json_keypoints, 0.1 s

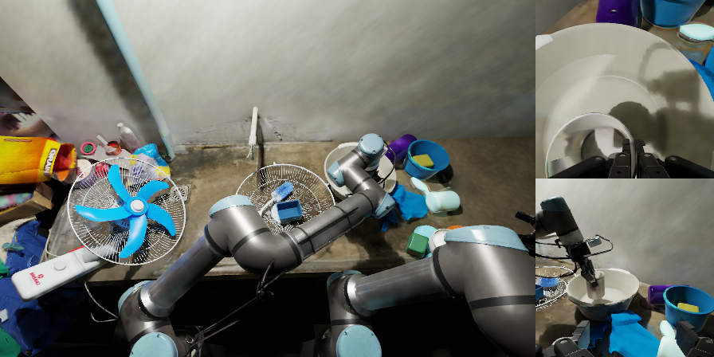R 315 -771 313, 79 48 -38, 52 -85 0, 87. L 600 -453 138, 21 -27 -94, -78 -62 0, 7. Camera 5 -29 1058, 55 -2 -84, -3 -100 0
{"right": {"points": [219.9, -828.7, 358.5, 287.1, -725.2, 313.2, 342.6, -816.7, 313.2]}, "left": {"points": [574.9, -420.4, 250.6, 589.3, -461.1, 137.8, 610.6, -444.2, 137.7]}}

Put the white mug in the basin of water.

{"right": {"points": [219.8, -828.4, 358.6, 286.9, -724.8, 313.2, 342.7, -816.9, 313.2]}, "left": {"points": [574.9, -420.2, 239.0, 592.0, -458.9, 126.2, 607.9, -446.2, 126.1]}}
